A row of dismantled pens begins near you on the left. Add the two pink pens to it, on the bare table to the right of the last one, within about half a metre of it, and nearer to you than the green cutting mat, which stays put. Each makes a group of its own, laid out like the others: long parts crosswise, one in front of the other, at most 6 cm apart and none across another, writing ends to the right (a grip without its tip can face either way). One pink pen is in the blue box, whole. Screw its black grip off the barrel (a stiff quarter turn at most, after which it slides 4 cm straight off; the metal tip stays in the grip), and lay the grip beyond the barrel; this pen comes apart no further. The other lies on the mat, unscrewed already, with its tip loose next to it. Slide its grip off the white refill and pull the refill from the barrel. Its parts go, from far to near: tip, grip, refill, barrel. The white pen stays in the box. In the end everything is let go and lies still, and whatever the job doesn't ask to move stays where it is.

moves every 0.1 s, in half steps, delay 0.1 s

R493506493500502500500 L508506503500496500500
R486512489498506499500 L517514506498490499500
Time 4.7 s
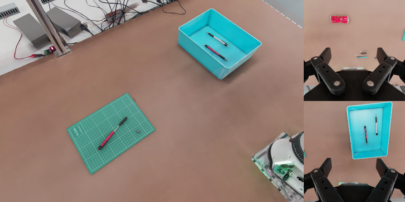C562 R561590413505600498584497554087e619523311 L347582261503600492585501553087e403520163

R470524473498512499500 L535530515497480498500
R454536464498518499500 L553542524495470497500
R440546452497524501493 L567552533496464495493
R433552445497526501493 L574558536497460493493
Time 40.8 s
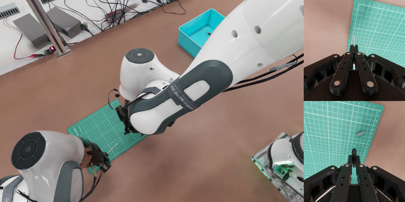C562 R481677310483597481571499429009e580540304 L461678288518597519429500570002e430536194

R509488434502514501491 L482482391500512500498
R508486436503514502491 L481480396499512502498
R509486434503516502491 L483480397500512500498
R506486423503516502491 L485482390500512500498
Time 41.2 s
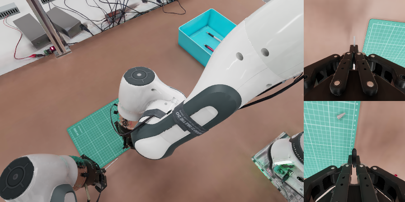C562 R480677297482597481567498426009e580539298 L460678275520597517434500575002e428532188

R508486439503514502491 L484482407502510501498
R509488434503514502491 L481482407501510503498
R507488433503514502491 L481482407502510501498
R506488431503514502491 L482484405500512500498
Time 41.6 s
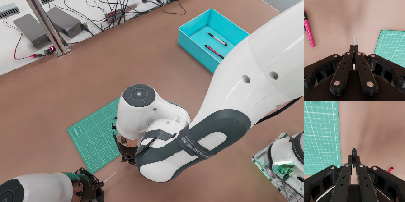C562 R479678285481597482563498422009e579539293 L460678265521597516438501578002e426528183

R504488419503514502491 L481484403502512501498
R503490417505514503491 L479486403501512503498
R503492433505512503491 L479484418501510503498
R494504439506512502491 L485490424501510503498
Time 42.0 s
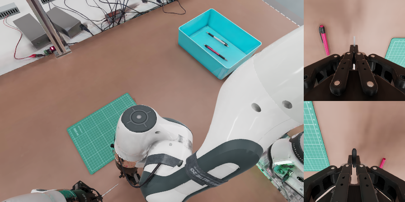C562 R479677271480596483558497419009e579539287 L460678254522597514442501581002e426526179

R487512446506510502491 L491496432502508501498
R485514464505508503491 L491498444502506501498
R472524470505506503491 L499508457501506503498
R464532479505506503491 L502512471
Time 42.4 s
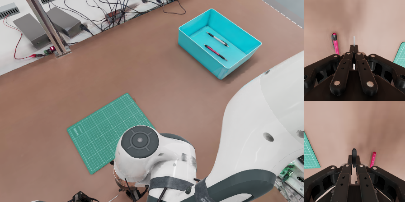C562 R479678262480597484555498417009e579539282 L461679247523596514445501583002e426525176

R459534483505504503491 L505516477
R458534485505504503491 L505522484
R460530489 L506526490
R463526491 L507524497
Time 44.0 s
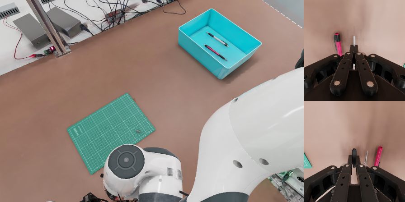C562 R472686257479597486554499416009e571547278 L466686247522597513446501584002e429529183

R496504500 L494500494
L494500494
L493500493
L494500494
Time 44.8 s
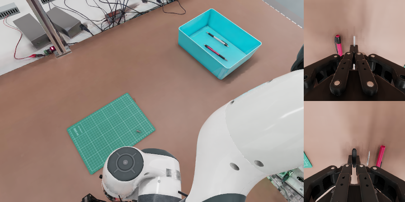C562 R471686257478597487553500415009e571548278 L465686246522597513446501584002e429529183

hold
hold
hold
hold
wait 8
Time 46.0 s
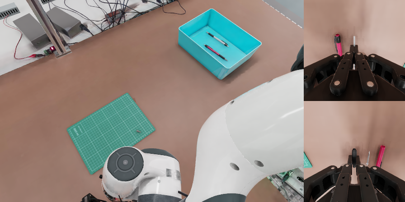C562 R471686257478597487553500415009e571548278 L465685247522597514446500584002e429529183

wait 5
R502502501 L501506498500502500498
R502508501 L501512498
R502512501 L501516498
R502518501 L499522502
R502522501 L495526504
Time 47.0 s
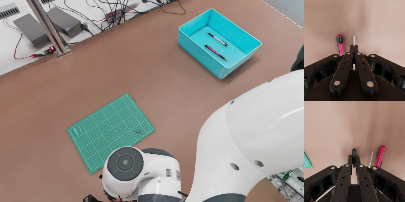C562 R471686257478597487553500415009e570548278 L466686246522597513447500585002e429529183

R502528501 L494532506
R502526501 L496530507
R500524500 L497528508
R497520501 L501524510
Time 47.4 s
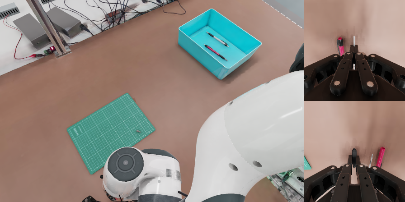C562 R471688257479597487553500415009e570548278 L465687245522597513448500585002e429529184

R497516501 L502520511
R496514500499500502514 L503518514501496498515
R496512500499500502514 L503516514501496498515
R497512501497500501514 L503514514501498498515
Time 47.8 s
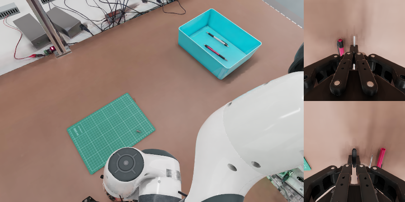C562 R471688257479597487553500415014e570549278 L464688245521597513448500585008e429530185

R498508499 L506510513
R497502498 L505504510
R497498498 L505498508
R498486499 L502490504
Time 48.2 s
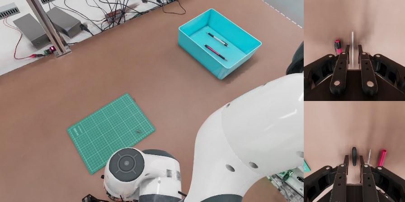C562 R471689257479597487553500415023e570549278 L465689246522597514447500585016e429531187

R502472501e515484498 L499484502
R507448507e531466501 L496470500
R516426512 L494458498
R532418525498504499500 L492444495
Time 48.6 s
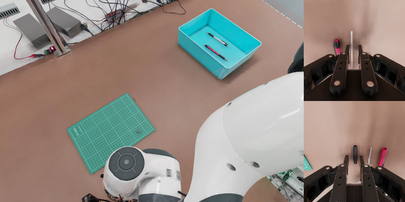C562 R470687258478597487553501415023e571548278 L464689247522597514447500585016e428531186

R551420535499506497500 L490434489
R569432551498512496500 L486436484
R582444562499516494500 L481440481
R576458556497516493500 L482452479
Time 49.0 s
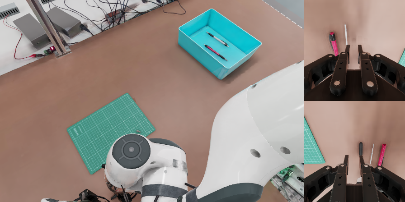C562 R473678264476596488550502413023e576542279 L464683249522596515448499585016e427528182

R577460558496518495500 L480460483497498501506
R574460559496520495500 L480468487497498501506
R577458566497522498500 L479472492494498501505
R562462551497518498500 L485476490
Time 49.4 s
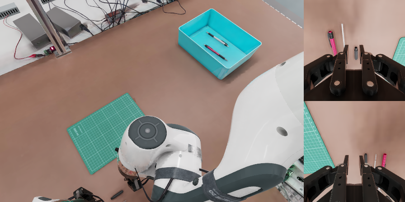C562 R482674273477597491543502410023e583536282 L461679250522596515448499585022e426526178

R564460553496518500500 L482476495
R564460555496518500500 L481474500
R569458563496522500500 L480474506
R558462551496518500500 L485474505
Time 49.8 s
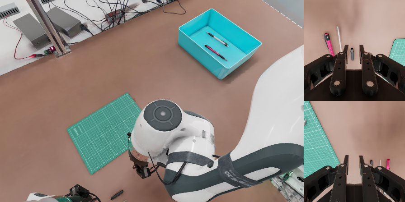C562 R489670282477597493536501407023e590531284 L458678252522597514448499585022e425525177

R558460554496518500500 L489476510498498499508
R562458556496518500500 L490476515498500499508
R568456565498520499500 L488476519497502498507
R559462552498516499500 L490478515
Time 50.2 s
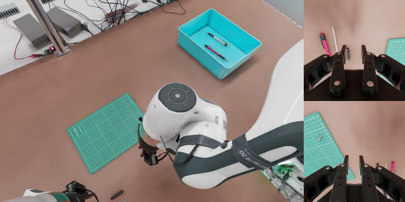C562 R495667291477597494527501404023e596528287 L456677254522596515448498586030e424525177

R561460553498516499500 L493480515496504500500
R564460555497516498500 L498482515497506501500
R570458566497518498500 L499484516497506501500
R561462553497514498500 L500488512496504500500
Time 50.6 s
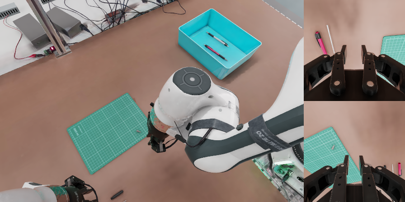C562 R502663300477597497519501402023e603525290 L455675258522596514450498587030e423525177

R564462553497516498505 L503490514496506500500
R567462555497516498505 L505494518496510500500
R572462562497518498500 L508496521494512501500
R561466549497514498500 L505500518496510502500
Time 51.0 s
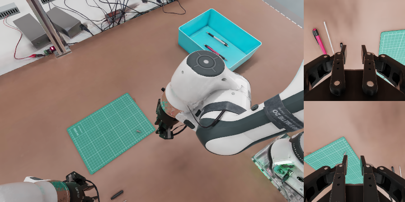C562 R509660309477597499511501401028e610522293 L456674260523596514453499588030e423525177

R564464553497516498500 L508502521496512502500
R565464554497518498500 L511504524496514502500
R572464562497520498500 L515504529496518502500
R561468549497514498500 L511502524496514502500
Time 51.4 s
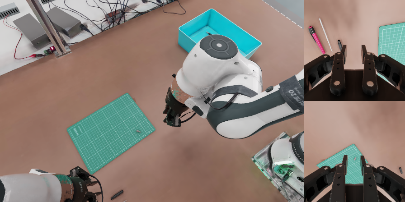C562 R516657319477597501502501400028e617521295 L458673263523596512458499591030e423526179

R562470551498516499500 L512502529496516502504
R565470554498516499500 L514504530496520502500
R572470562498520499500 L518502535495522504500
R560472550497514498500 L512502529495518504500
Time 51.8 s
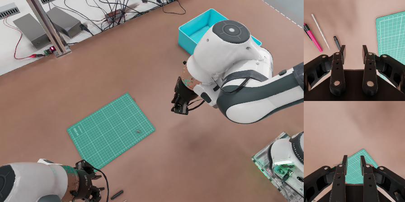C562 R523655328478598503494501400028e624520296 L461673267524596511465498594034e424528182

R562472551496516500500e557496482 L513504532495518504500
R563472554497516501500e552496474 L515504533496520502500
R569474563498518499500 L518504538496522502500
R556478545497512501500 L514504530496518502500
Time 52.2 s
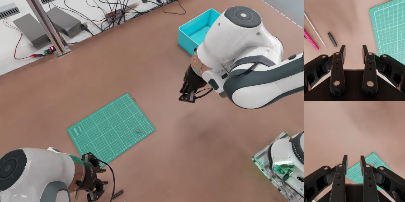C562 R531653338479598505484501401028e629520296 L464674272525597508473499596034e424530186

R557478544496512500500 L513504532495518504500
R558478547496514500500 L515504533497520505500
R566478556496516500500e535498470 L517502537497524505500
R556478545497512501500e529498469 L511502531497518505500
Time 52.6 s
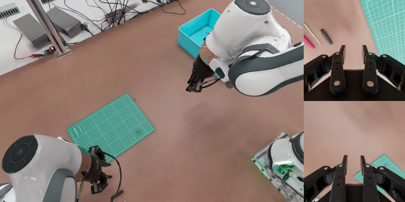C562 R538652347480598506476501403028e632519295 L467674277525597506482499598034e425532190

R559480549497512501500 L513502532497520505500
R559480549497514501500 L512504534497520505500
R564482555496516500500 L517502537497522505500
R552482541494512501500 L511502531497518505500
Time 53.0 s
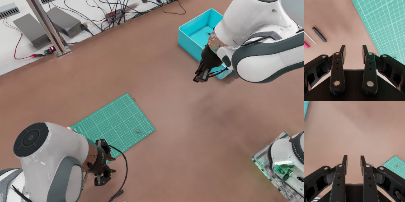C562 R546652357482598508468502405028e633519293 L470674281525597504491499600034e426535193

R554482546496512502505e514500478 L512502534497520505500
R555480552496514502505e508500479 L513504535497520505500
R560480562497516501500 L516502539496522507500
R548480547497512501500 L511502531496518507500
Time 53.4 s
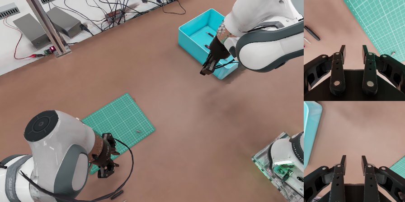C562 R554652365482598509460501408033e633519293 L473674286525597501500499600034e427537197

R544480550496512500500 L512502534498518506505
R545480555496514500500 L513504535498520506505
R552480567496516500500 L515504536498522506505
R542484557496512500500 L512502529496518507500
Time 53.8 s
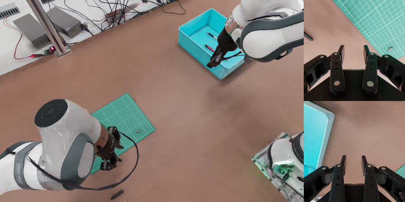C562 R562651373483598510453501412033e633519293 L475674291525597499509498600039e428541200

R546488562496512500500 L514502530497518508500
R548492566496514500500e479500515 L517502530497520508500
R555494578496516500500e474502522 L519502533498520506500
R542498565494512498500 L517502525498516506500
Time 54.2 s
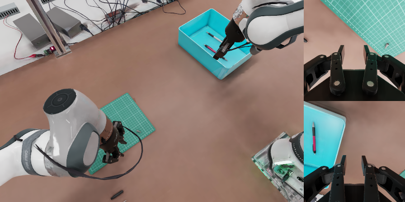C562 R569649382484598512446501416033e634519293 L477674295524597497517499599039e428544204

R541498566494512498500 L518502528498516506500
R538500567494514498500 L518504531498518506500
R544498576494516498500 L521502535497520508500
R533498559494512498500 L515502529497516508500
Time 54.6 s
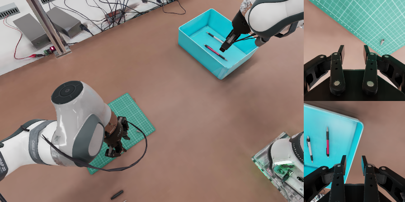C562 R577649391486598513439502421033e632520296 L480675299524597496524499597039e429547207

R537500564494514501500 L520504539497516508500
R541500569494514501500 L525508547500516507500
R540500564494514501500 L525508547500516507500
R544510568494514501500 L527512555500516507500
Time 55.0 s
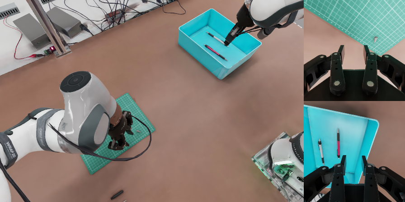C562 R583649400487598514433502426033e630520300 L482675304523597494531499595039e430552210

R543522570493514500500 L527514562499516509500
R539542565493512500500 L528514568499512509500
R533558559494510501500 L529516570499510509500
R522578547496506500500 L525516566500508507500
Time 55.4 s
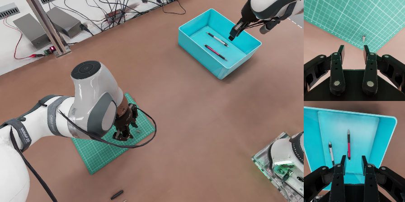C562 R590652408488598514427501431033e627521306 L486676312523597492536499593039e432561215

R511590538 L520516558500506507500
R505576529 L514512545499504509500
R499570523 L511508538501504510500
R494558520 L510506533501504510500
